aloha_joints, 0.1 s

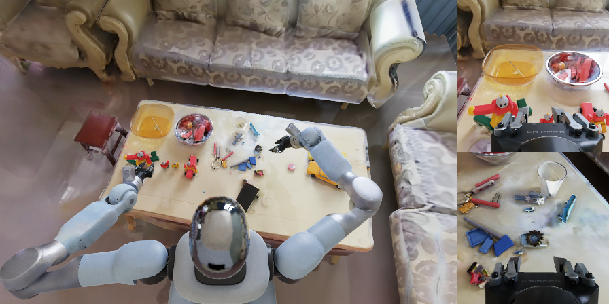R joints 22 35 -68 72 55 -31 -39, 626 -263 116, 33 42 -85, 80 -60 1, 53. L joints -15 8 65 -129 -96 16 -28, 472 347 218, 79 -7 -61, -9 -100 0, 38. Camera -114 -12 1373, 49 -1 -87, 0 -100 1
[-0.269, 0.135, 1.135, -2.258, -1.672, 0.271, -0.496, 0.37, 0.387, 0.619, -1.179, 1.260, 0.958, -0.535, -0.682, 0.51]

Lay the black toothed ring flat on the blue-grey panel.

[-0.269, 0.135, 1.135, -2.258, -1.672, 0.271, -0.496, 0.37, 0.388, 0.618, -1.182, 1.263, 0.955, -0.536, -0.686, 0.52]
